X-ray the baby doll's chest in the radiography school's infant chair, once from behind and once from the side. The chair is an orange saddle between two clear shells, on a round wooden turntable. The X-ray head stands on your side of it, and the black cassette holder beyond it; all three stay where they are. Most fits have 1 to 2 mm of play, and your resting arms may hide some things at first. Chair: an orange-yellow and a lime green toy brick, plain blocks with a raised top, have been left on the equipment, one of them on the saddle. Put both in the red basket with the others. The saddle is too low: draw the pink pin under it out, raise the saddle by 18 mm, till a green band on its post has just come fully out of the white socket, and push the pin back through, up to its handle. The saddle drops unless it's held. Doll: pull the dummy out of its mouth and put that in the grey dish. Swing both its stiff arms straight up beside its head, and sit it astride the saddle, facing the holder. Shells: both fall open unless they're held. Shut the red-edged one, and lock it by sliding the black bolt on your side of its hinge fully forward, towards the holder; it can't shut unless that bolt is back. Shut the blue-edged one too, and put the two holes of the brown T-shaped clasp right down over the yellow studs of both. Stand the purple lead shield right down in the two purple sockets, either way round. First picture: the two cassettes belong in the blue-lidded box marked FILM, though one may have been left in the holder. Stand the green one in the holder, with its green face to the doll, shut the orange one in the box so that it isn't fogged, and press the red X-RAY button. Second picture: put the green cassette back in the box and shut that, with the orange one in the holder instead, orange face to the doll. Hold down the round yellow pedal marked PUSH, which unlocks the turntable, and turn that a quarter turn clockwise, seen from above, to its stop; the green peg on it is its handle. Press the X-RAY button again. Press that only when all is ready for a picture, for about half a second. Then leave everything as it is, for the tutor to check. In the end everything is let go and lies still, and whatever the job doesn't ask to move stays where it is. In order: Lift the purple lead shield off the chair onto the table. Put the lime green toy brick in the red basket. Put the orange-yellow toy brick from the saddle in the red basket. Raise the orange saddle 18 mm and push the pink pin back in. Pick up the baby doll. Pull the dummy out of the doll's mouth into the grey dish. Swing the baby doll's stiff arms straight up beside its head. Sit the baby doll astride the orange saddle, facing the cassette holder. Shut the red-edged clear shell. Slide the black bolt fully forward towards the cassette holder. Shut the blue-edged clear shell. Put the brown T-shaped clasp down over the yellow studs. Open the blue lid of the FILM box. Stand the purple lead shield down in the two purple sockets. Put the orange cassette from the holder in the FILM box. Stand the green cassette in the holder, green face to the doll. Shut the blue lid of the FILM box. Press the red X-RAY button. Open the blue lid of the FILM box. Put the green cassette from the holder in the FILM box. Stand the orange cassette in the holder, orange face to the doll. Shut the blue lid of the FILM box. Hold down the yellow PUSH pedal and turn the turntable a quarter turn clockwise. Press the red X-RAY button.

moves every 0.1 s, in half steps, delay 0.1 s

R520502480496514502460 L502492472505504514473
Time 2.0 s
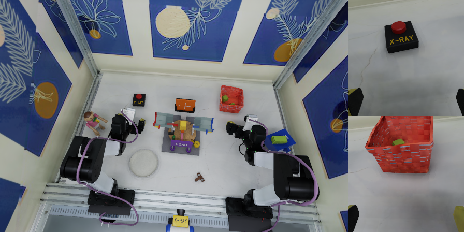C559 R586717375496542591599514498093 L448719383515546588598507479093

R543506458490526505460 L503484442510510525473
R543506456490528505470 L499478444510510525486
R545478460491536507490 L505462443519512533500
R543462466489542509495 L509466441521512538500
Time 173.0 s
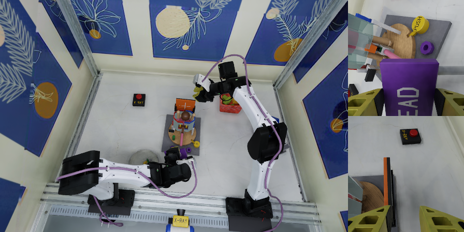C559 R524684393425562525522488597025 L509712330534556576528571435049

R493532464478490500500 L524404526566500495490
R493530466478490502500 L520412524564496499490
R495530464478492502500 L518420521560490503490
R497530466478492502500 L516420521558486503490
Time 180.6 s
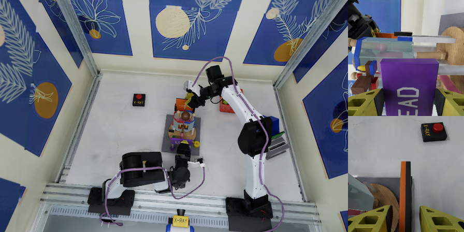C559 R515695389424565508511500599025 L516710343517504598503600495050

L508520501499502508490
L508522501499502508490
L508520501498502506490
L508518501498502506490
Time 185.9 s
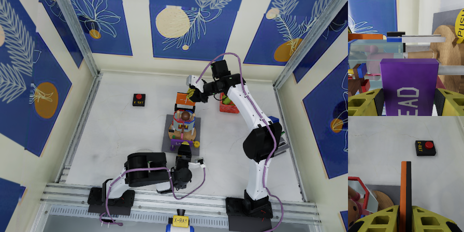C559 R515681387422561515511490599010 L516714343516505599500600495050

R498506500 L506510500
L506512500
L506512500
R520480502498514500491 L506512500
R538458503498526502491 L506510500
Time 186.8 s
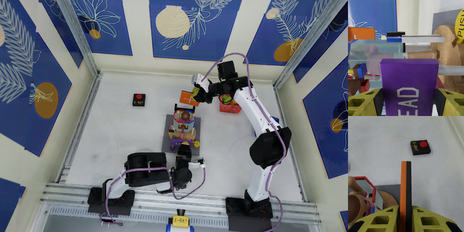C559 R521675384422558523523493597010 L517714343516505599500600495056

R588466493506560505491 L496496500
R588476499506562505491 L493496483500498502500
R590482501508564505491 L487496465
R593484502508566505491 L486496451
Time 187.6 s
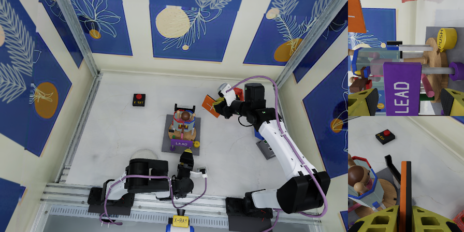C559 R546672372441555559569496572010 L520716333523506597502600493062

R600482502509568507491 L538468503482522471500
R602482500508568505491 L555456508477528466500
R602482498508568505491 L565452513475530464500
R604484495508570505491 L568448522473530464466
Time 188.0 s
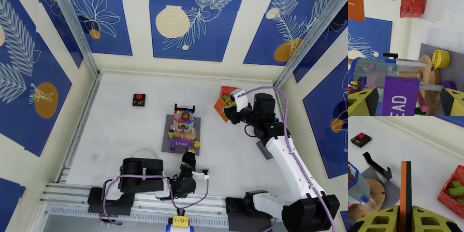C559 R558672368457552574586498551010 L527713332535511593514598483062

R606486493508570505491 L568446526473530466466
R608488493508570505491 L569440530471532468482
R610488491510570505491 L571436530471534468500
R586488499510556503491 L550446522478524476500
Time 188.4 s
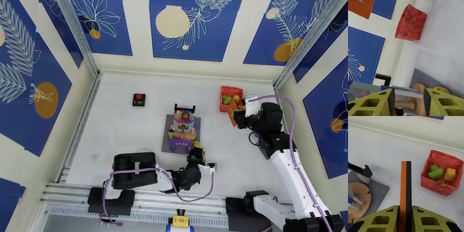C559 R569673364476551583596501527010 L538708336550516585527591467029

R582488497510554503491 L548442522478524478500
R586486495510556503491 L552440524476524478500
R580486493508550503491 L542436527480520480500
R584486491510552501491 L545422532478520476500
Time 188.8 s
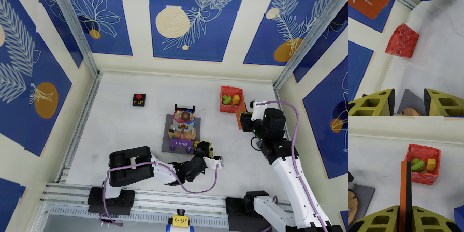C559 R577674361490551586599504509010 L546705339560520577530584455029

R585490487508554501491 L547418530476522476500
R579496485506552502491 L543420531478520478500
R581496483506552502491 L541412535478520478500
R581498481506554502491 L539414533478522480500
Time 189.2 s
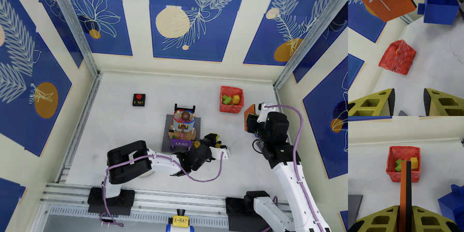C559 R586673359506549587599506490010 L555697344570522568534573441029

R583502479504552502491 L539410537478520480500
R590506475504558502491 L537408539478520480500
R598508468502564504491 L535416539477520484500
R603514461502568504491 L533428537477520488500
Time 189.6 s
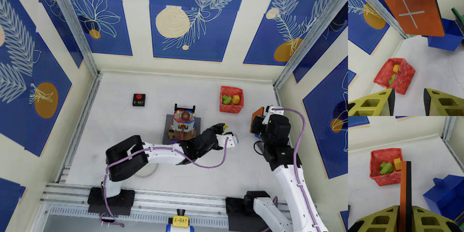C559 R594675357521548585595510471010 L563685351578520559536562431029

R607514459502572504491 L531444538475520492500
R609520455502572504491 L529468534476518498500
R607520455502572502491 L527484530478516500500
R607526453500572502491 L520488526480514502500
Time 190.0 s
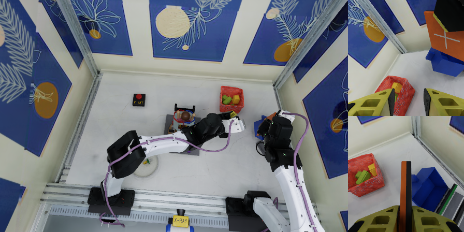C559 R606678353541549577584514447010 L570673356584518550535552422029

R605528453500572502491 L516484525484512499500
R605540453498570502491 L510482521486508499500
R603546453498570502491 L508482521490506499500
R591550458500564500491 L501490518492504501500
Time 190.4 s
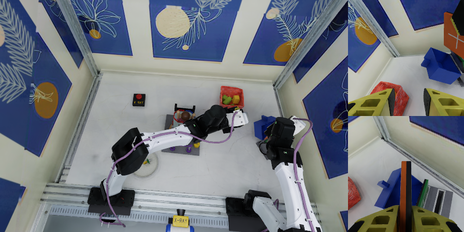C559 R617682349556551565567517428010 L574670359587520544532545417029

R578542468502556498491 L497494516494502502500
R564530477505546494491 L493498517
R553518482507538491491 L491496517
R545512484509530489491 L491494517
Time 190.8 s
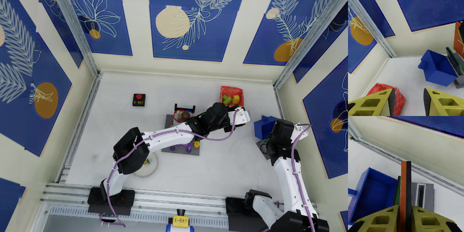C559 R627693344567557548548517414010 L576669359588522541530542414029

R539510485507526489491 L489494517
R535506485505524488491 L492494519
R533500487505522488491 L491492517
R531500487503520488491 L495494510
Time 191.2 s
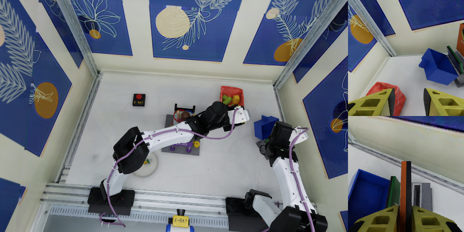C559 R629696343568556546544519412010 L575670360588523542530542414029

R529502488501520488491
R529506486501518488491
R529506486501518488491
R527500486501518490491
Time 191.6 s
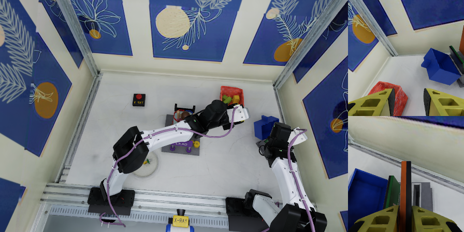C559 R629699343569556546543519412010 L574669361588523542530541414029

R527492488501518488491
R527488490501518488491
R527488488501518488491
R525490488499516490491
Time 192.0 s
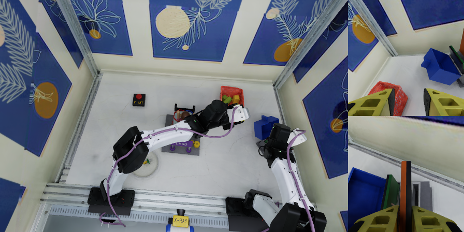C559 R629700343569556546543519412010 L574669361588523542530541414029

R525488488499516490491
R523488488499516490491
R519488490501514490491
R515486493501510492491
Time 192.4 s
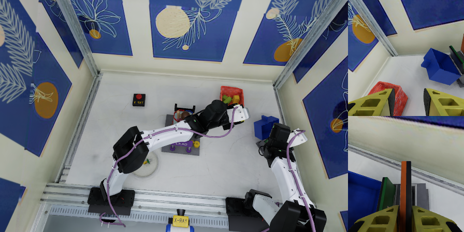C559 R631700342572554543540518410010 L574669361588523542530541414029

R510488495502506496491
R504494498
R502496500
R500496502
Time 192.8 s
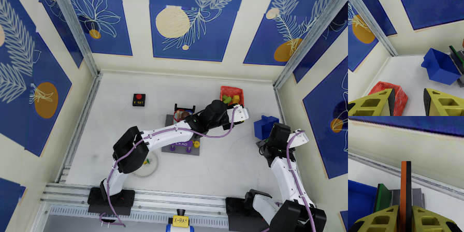C559 R633699342575552540537517409010 L574669361588523542530542414029

R498496502
R498496502
R498496502
R498496502
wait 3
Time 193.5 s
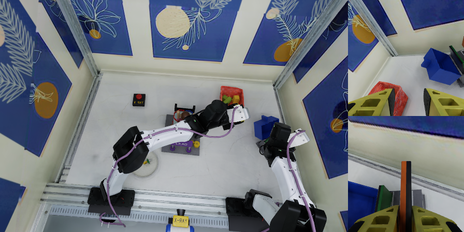C559 R633698342575552540537518409010 L574669361588523542530542414029

R498504500
R498504500
R498504498
R498504498
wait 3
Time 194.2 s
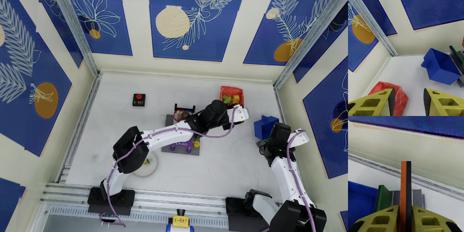C559 R633698342575552540537517409010 L574669361588523542530542414029

hold
R498506504498498500491
R497512506496498500491
R497516506494498502491
R497520508492498503491
R499520508492498503491
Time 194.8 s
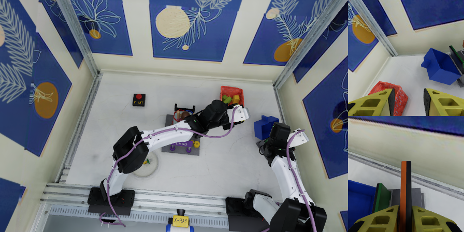C559 R633700342575553539537516408010 L574669361588523542530542414029

R497518508494498502491
R499516508494498502491
R499516510494498502491
R499518510492498503491
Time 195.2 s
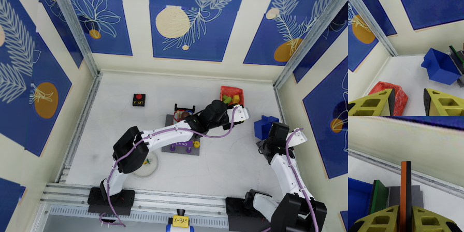C559 R633702342574555537537513408010 L574669361588523542530542414029

R497522510492498503491
R499520508492498503491
R498518506492498501491
R500520506492498501491
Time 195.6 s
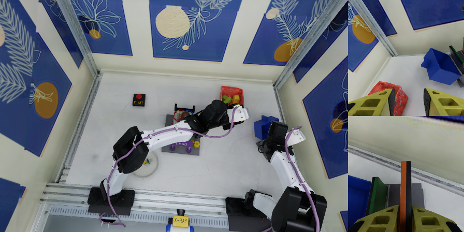C559 R633705343573558536537510408010 L574669361588523542530542414029

R501520508490498501491
R500520506490498501491
R501518508490498501491
R500518506492498501491
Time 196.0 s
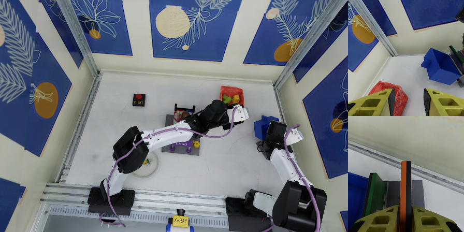C559 R633708344572560534537507407010 L574669361588523542530542414029

R500518506492498501491
R500518506492498501491
R499520508490498501491
R499520508490498501491
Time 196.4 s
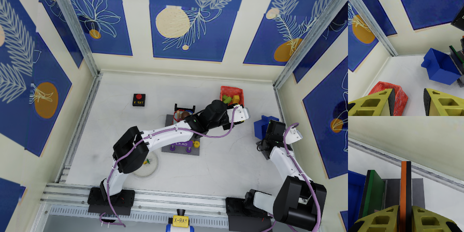C559 R633710345572562532537505407010 L574669361588523542530542414029

R501520508490498501491
R500518506492498501491
R500518506492498501491
R500518506492498501491
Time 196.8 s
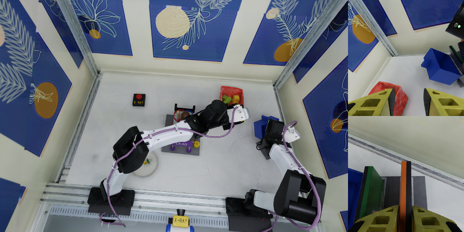C559 R633713346571564529537501407010 L574669361588523542530542414029

R501518508490498501491
R499518508492498501491
R498514506494498500491
R498508504
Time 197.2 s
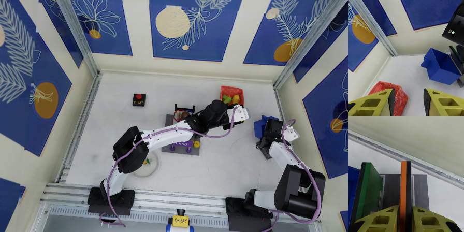C559 R634715346571565527537498407010 L574669361588523542530542414029

R500500500500500500491
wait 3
R498500500500500500514
R498500500500500500508
R500500500500500500506
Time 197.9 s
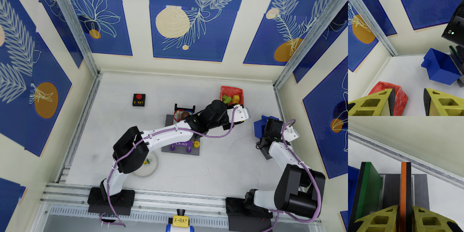C559 R634715346571565527537498407015 L574669361588523542530542414029

hold
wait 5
R484488495506494498500
R469472489514490497500
R458462483520486494500
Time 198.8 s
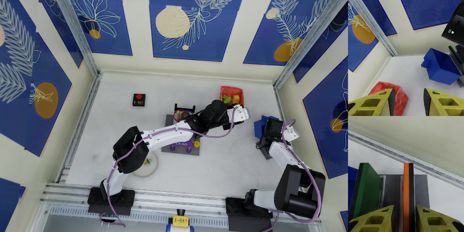C559 R633714346571565528537500407018 L574669361588523542530542414029

R452464478520484494500
R460490477505488510500
R468508479492494523500
R483512493479498538500
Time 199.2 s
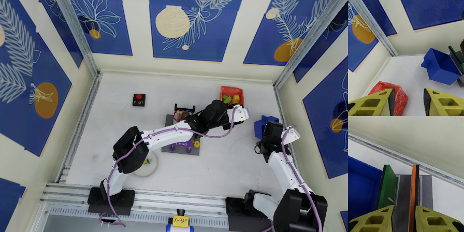C559 R627706345569560540543510410018 L574669361588523542530542414029

R493494511474498546500
R504492522472498550500
R501506518468496553500
R499528512464494555500
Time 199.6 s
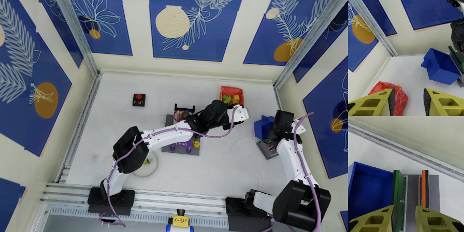C559 R629700350557574536541512409018 L574669361588523542530542414029

R497536508464494553500
R492534503470494545500
R490532499475492536500
R490530495478492530500
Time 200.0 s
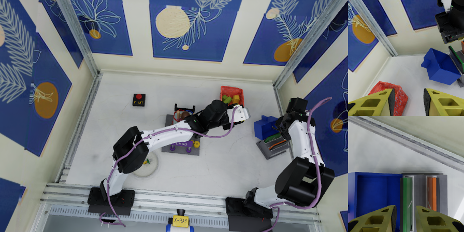C559 R633701355542587527537511408018 L574669361588523542530542414029

R494530497480492526500
R496528496482494524500
R496526496484494521500
R496524496486494521500
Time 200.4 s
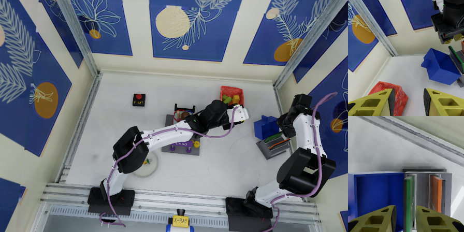C559 R634702357531592522537509408018 L574669361588523542530542414029

R496522496486494519500
R496522494485494517500
R491522491487494513500
R489520487489494511500
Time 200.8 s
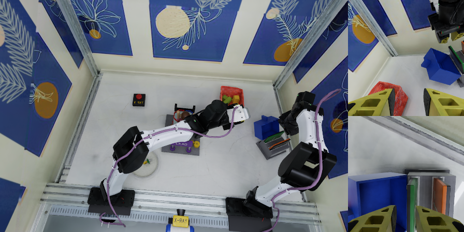C559 R635703360527594520537509407018 L574669361588523542530542414029

R489520485489496511500
R491518487491496509500
R491518489491496509500
R493516489493496507500
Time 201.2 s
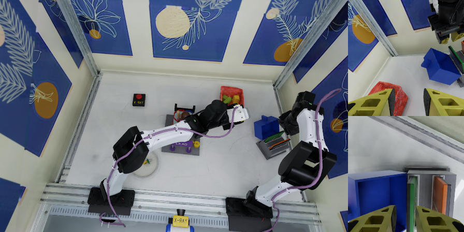C559 R635704359524595518538508408018 L574669361588523542530542414029

R493512493494498504500
R498506496
R498504498
hold
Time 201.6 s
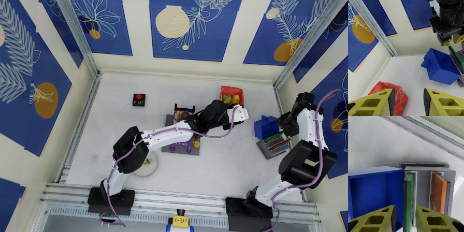C559 R634705358522596516538507408018 L574669361588523542530542414029

hold
hold
R500508504498500500506
R501514508496498502506
R503528508494500504500
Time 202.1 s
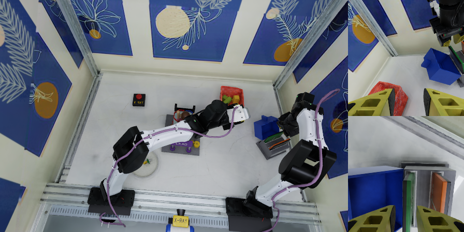C559 R634706358521597515538506408021 L574669361588523542530542414029

R505530508492500505500
R506528505494502504500
R506516503
R506510503498502500500
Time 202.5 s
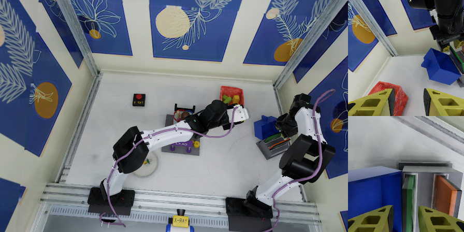C559 R634712358518598510538502408023 L574669361588523542530542414029

R506510503
R506514505496500500500
R508516505
R508516505496502500500
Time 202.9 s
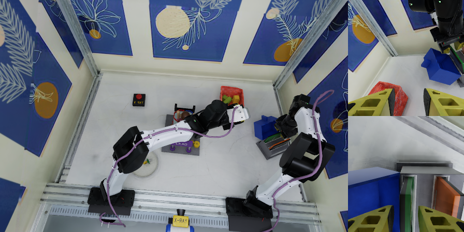C559 R634714358517598508538501408023 L574669361588523542530542414029

R508512503
R508506503
R506500503
R506498503
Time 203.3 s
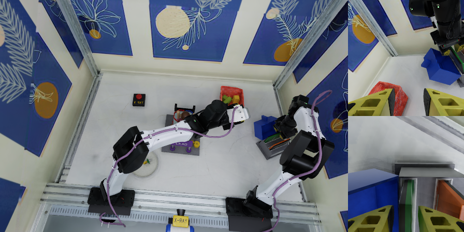C559 R635716358516599506538499407023 L574669361588523542530542414029

R506498503
R506498503
R506498503
R506498503
R506498503
R504498504
R504498504
R504500504
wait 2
R502500502500500500477
R502500500500500500477
R500500502500500500491
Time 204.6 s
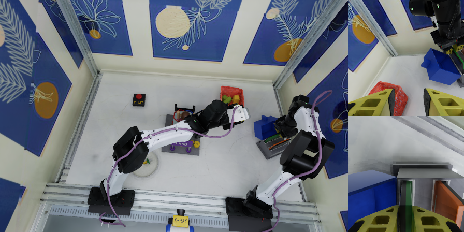C559 R635716358517598505538499407010 L574669361588523542530542414029

R498500504502500502491
R498500504502500502491
R498500504
R498500504
R498500504
R498500504
R496482500506500500491
R494464497510500495491
R494446495515500493491
R491430491519500490491
R491418485521500488491
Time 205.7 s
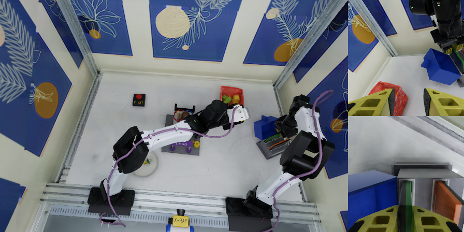C559 R635714358517598507538500407010 L574669361588523542530542414029

R491418483523500488491
R491422483521500488491
R491428483521500488491
R493450485515500491491
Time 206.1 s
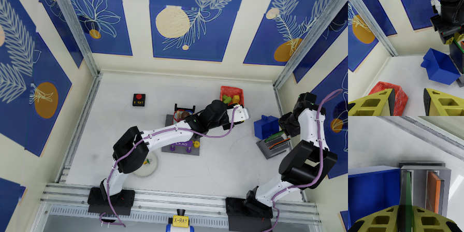C559 R634703357522596516538507408010 L574669361588523542530542414029

R491470487511500493491
R491488485
R491498485
R491494487
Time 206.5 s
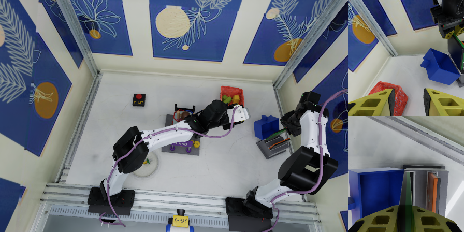C559 R635699357525594522538511408010 L574669361588523542530542414029

R493492487
R493492489
R496492494
R498496498
